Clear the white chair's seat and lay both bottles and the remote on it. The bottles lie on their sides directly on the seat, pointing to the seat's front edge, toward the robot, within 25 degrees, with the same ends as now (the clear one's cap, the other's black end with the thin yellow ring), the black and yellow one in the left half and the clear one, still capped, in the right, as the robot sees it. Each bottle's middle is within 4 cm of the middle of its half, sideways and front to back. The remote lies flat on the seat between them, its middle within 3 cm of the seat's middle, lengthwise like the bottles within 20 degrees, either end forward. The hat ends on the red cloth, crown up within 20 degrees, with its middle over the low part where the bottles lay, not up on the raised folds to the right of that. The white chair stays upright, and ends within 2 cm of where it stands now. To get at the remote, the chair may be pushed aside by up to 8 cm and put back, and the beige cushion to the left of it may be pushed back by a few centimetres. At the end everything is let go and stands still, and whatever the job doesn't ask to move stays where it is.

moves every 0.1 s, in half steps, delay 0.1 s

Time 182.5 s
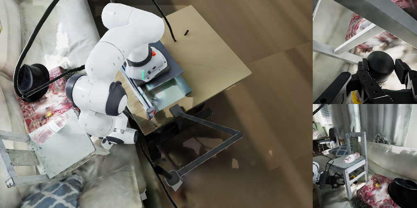C567 R393809341409533523541576551045e449666331

R504472509493508505490
R499472507496506506490
R495472504496502506490
R493472503499502507490
R493472503499502507490
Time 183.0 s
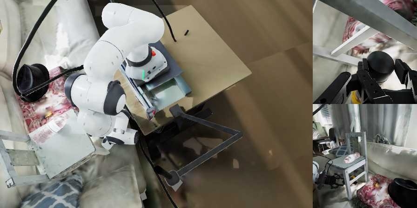C567 R395809342410535526543576548045e448665331

R491472504499500507490
R490472502499500507490
R489472500499500507490
R487476494497500508490
R488478492497500508490
R490484491498498505490
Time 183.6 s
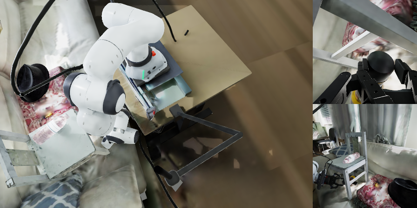C567 R395807343410535527544576548045e448664331

R493490494
R497496497
hold
hold
R499502496
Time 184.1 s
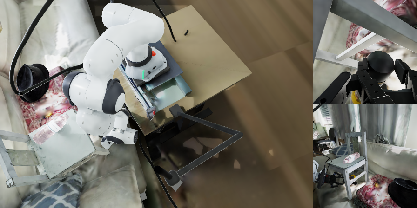C567 R394805343409533527542577547045e448663331

R499502496
R499502496
R500504496
R500504496
R500504496
R499504498
R499504498
R498504501
R498504501
R494506500503498501490
R488508503504494500490
R484510502507492501490
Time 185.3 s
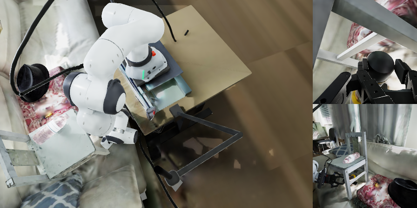C567 R394805342409533526541578548045e449663331

R486510501507494501490
R486510501509492501490
R484510498511492500490
R481510497513490499490
R481508497514490499490
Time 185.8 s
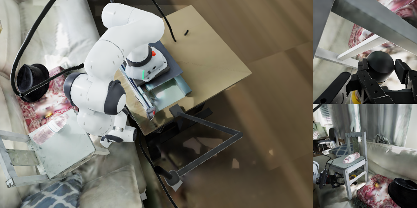C567 R391805343408531523539577552045e449664331

R479508496516490498490
R481508497516492498490
R481506497516490498490
R483506496516490498490
R485506495514490499490
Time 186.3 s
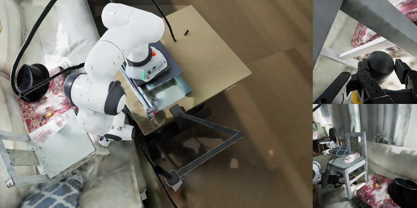C567 R388804344407529520535573559045e449665331

R488506496516492498490
R488504496516492498490
R488502496516492498490
R490502497516492496490
R498502501512496497490
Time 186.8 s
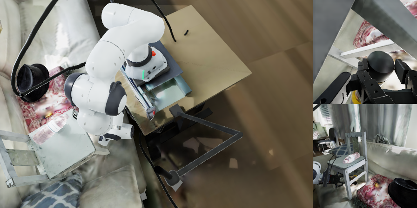C567 R385804343406527518532568565045e449665331

R509504505509502496490
R511504506507504497490
R516504509506508498490
R522504513505510496490
R525504514505512496490
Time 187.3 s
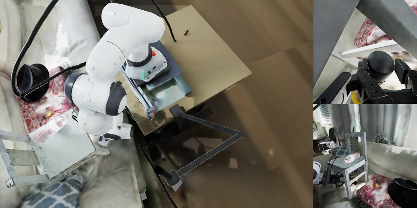C567 R385804343405527518532567567044e449665330

R527502515505514496490
R527500515503518497490
R522500513504516499490
R522498511504516499490
R522498511503518497490
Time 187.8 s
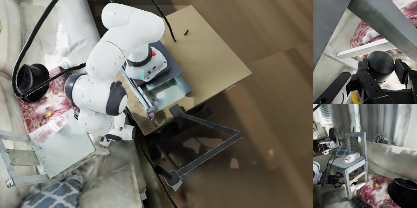C567 R388804344406528521535567565044e450665330

R524498512503518497490
R525498514502520495490
R525498514502520495490
R525500514502522495490
R525500514501522493490
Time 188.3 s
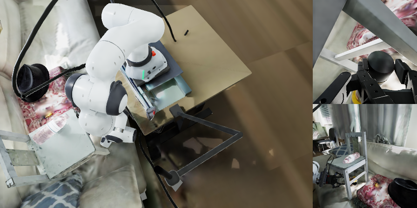C567 R391804345408529526539568562044e450665330

R525500514501522493490
R525500514501522493490
R527500515501522491490
R527502515501522491490
R528502517501522491490
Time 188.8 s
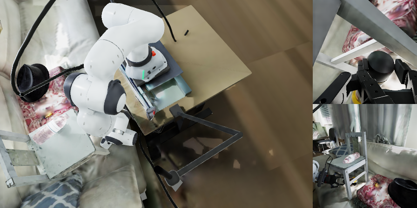C567 R394804345410530533544569557044e449664331

R530502516500522489490
R531502518500522489490
R531502518500522489490
R532502520499520487490
R529502519502518488490
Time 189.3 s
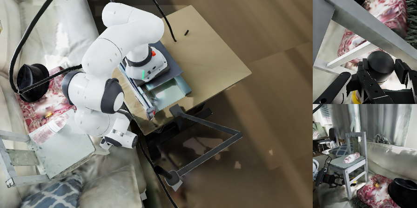C567 R397804346414532538549570552044e447662331

R524502516502514488490
R522502517502512488490
R521502515503510490490
R521502515503510490490
R521502515503510490490
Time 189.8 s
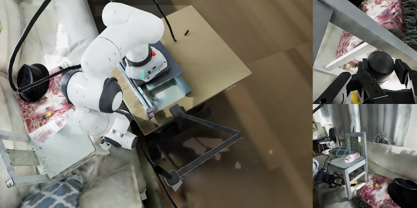C567 R398804347415533540551570550044e446662332

R518502512503508490490
R513504510503506490490
R507506508503504492490
R506508504504502494490
R505508502
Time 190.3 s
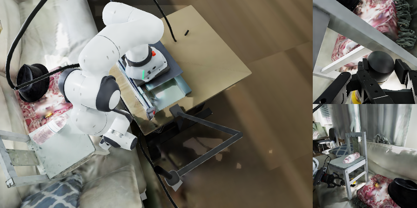C567 R399803348418536544555568548044e445660332

R505510502
R505510502
R505510502
R506506504504496494490
R505500507508492493490
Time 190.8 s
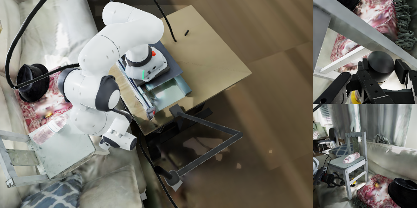C567 R399803348418536545556567548044e444659332

R507494508510490492490
R507490508511488489490
R503486503508488493490
R499482498508488493490
R495476493507488495490
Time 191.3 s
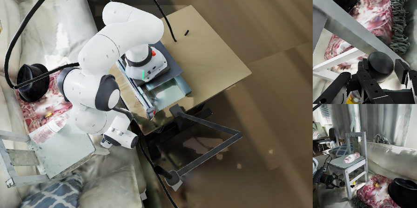C567 R402803351419538545558560554044e444658332

R492476490505488496490
R493472488505488496490
R493470488505486496490
R490472485503488497490
R490470485503488497490
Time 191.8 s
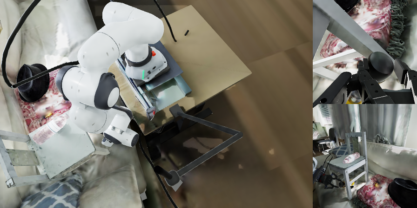C567 R403801353420539545560553560043e444655333

R489468483505486496490
R486470482502488499490
R486468482502488499490
R486466480502488499490
R483466479500488500490
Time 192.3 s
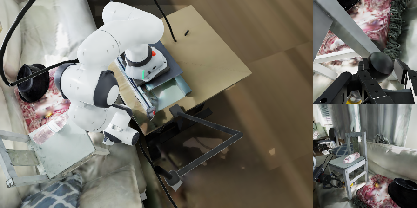C567 R405799353421541545561546565043e445652333

R482462477500488500490
R480458476500488500490
R477460475499488503490
R477460475501488502490
R479458474501488502490
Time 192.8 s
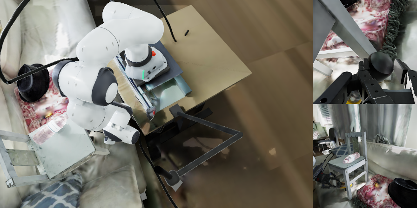C567 R407798354422544545561538569042e444649333

R477462475500488504490
R477466475496490506490
R474470474495492509490
R473472474493492509490
R473472474491494510490
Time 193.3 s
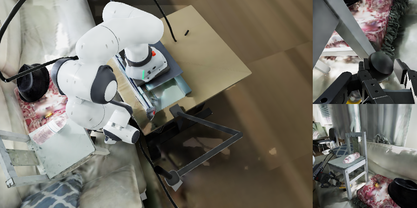C567 R408796354422545544561534572042e444647334

R473474474491494510490
R474474478491494510490
R479478485493496509490
R484482493495498509490
R492490501499500507490
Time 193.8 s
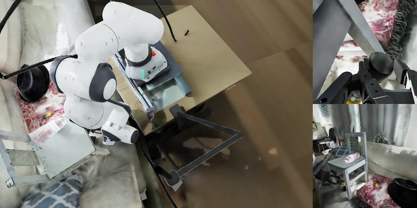C567 R405794350420545541558537572042e444645334

R497496503
hold
hold
R501504497
R501506497
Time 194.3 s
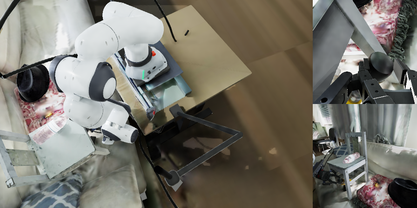C567 R404792351419543541557539572042e444644335

R501506497
R504500499504498499490
R506496498507496497490
R508488499510494494490
R509482501515492490490
R512474502519492488490
R511466500522490485490
R513460499528488483490
R515456500530488479490
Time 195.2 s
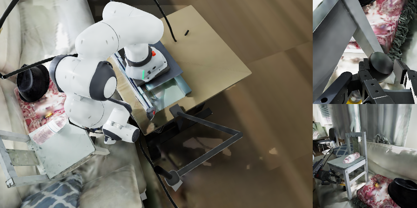C567 R405791351419544540554530578042e444643335

R519456503536490477490
R520458507538490476490
R521462509542492475490
R521466509544492474460
R520478507545494471469
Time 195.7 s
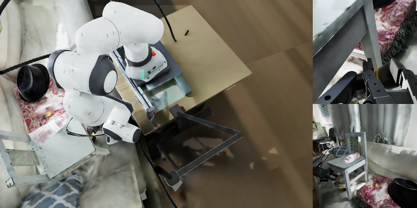C567 R407785350419543540548508587027e445637336

R520486507545496471477
R500500500500500500483
R500500500500500500492
hold
R503506501
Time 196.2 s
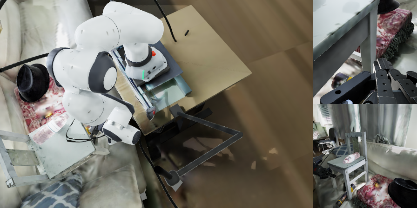C567 R408782350420542543545494589000e446635336

R504508500
R504508500
R504508500
R502508499
R502508499
R502508499
R502508499
R500506500
R500506500
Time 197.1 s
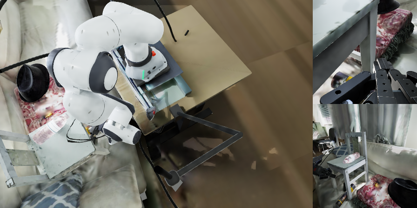C567 R409782350420542543545493589000e446635336

R498504501
hold
hold
hold
hold
R501512502504494494518
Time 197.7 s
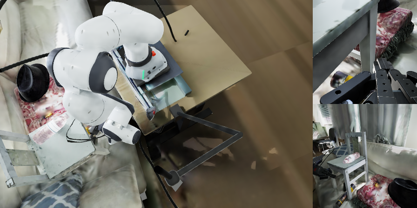C567 R408782350421543543545493589000e446635336

R505524507508488488518
R507544517516480474533
R510558526521474466524
R511570534524468458534
R512574536526468453525
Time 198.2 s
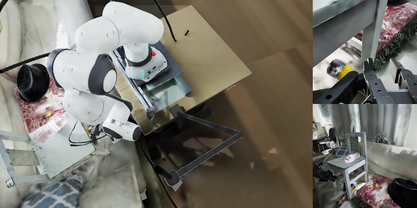C567 R410789351422550537532481593032e444637336

R510576535525466449529
R508576531523466445521
R505574528519466445512
R502572527517464446500
R498572522512460450500
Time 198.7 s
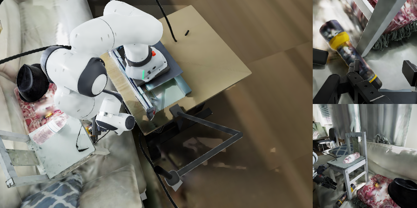C567 R411803356434569528499462592066e436641339

R495572515509456451500
R496574510507452458500
R496574506505448464500
R497572503502450473500
R500570500500454478500
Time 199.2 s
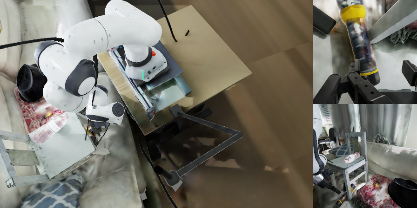C567 R410815360449585514460462583066e428646345

R500566496499464486500
R501560493498474490500
R501544491500486494500
R500530489499494496500
R499518487
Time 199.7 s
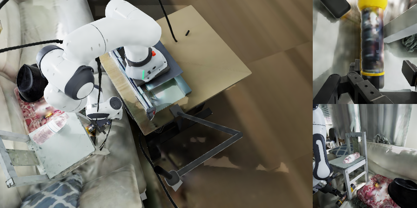C567 R410824362453588505441465573066e425654346

R499510487
R500508489
R501506491
R501506491
R502506495
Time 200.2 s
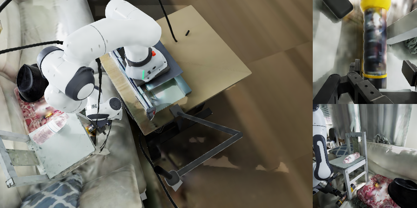C567 R410825361453588504440465572066e425655346

R503504497
R504502499
hold
hold
hold
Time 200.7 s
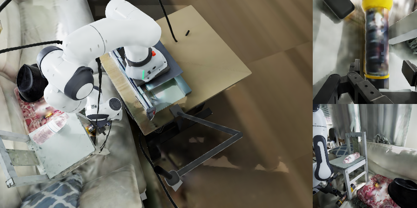C567 R410825360454589504441466573066e424656346

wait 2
R491518504
R483538505
R478552509500498500495
R475560512500498500495
R475560514500498500495
R475556512
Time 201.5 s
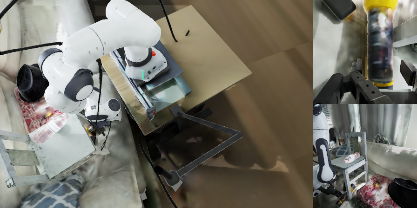C567 R408831360454589503440467573060e422661348

R481538507
R489524504
R493512503502500499460
R494504502502500499460
R495502504502500499460
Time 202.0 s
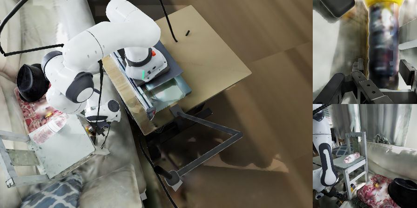C567 R406837361454589502440467573053e421667349

R495500504503500501460
R497502503503500501460
R497502503503500501460
R497502503503500501460
R497502503
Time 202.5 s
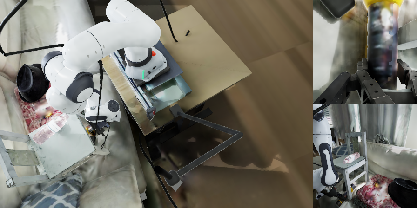C567 R406837361454589502440467573045e421667349

R497502503
R497502503
R497502503
R497502503
R497502503
R497502503
R497502503
R497502503
R497502503
R497502503
R497502503
R500502500503498501490
R503502497502494499490
R509502490504490499490
R515502483504484499490
R522502478506482498490
R526502473505480496490
R526500473503482497490
R525500475503482497490
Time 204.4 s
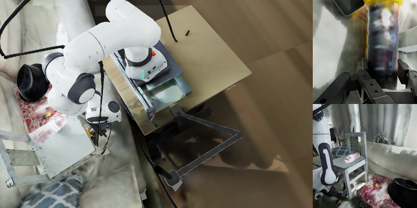C567 R408837359455589501434466567045e423667347

R519500482502486499490
R514500486502490499490
R517480489501498497490
R523462487500506494490
R531444486500518489490
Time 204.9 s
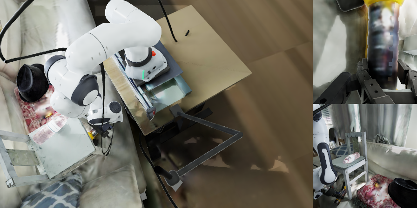C567 R411837356457590499429467562045e425666345

R538428483499528487490
R537420485498534490490
R536416488499538492490
R527426493499532496490
R523438497499528498490
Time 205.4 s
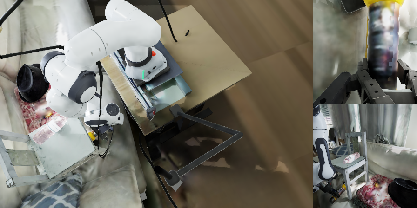C567 R417830353465594504435473571045e425660345

R514452503500520500490
R509462505501514502490
R504470505501510502490
R502472506500510504490
R501474504500510504490
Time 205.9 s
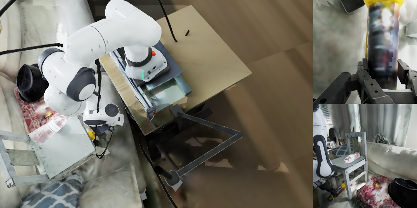C567 R419827352468594506439474575045e425655345

R500474504500510504490
R498474501500506504490
R497480499
R497486499
R497496499
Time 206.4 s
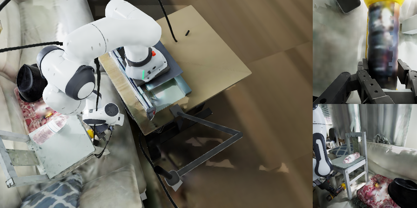C567 R420824353468594507442474578045e426653345

hold
R497506499
R498506501
R498506501
R498506501
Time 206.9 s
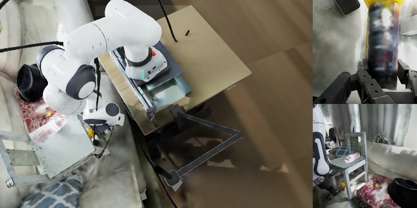C567 R420823353466594507443474577045e426652345

R499506503
R499506503
R511496500500508496490
R523484497500516494490
R545462493498532490490
R566442487497542486490
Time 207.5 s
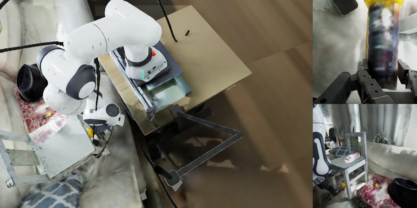C567 R420822353466594509447473580045e427651344

R578418480496550484490
R581402476494552485490
R578390475494554490490
R577382476493554492490
R573374477493556499490
